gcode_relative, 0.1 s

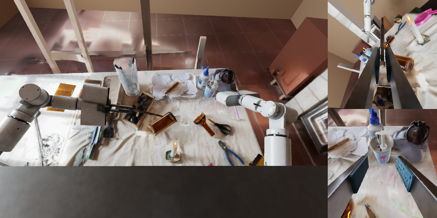R 580 -304 146, 75 17 -64, 16 -98 -8, 45. L 412 153 242, 5 -95 -30, -73 16 -66, 8. Base. Head 0 58. Camera 61 2 807, 53 0 -85, 0 -100 -1

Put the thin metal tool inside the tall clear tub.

T1 G91 G1 X-6.9 Y1.3 Z-1.6 A-0.4 B4.3 C-1.8 S53.7
T2 G91 G1 X17.0 Y3.7 Z21.8 A0.2 B-5.4 C-5.1 S0.0
